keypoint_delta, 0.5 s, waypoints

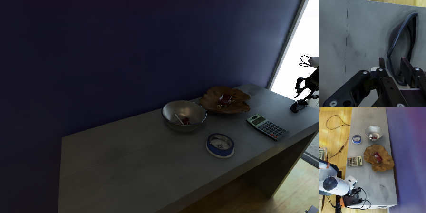R 715 398 696, -14 97 22, 54 26 -80, 30. Camera 458, -1 53 85, 100 1 0

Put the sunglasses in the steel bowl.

R500523509500502495495499502
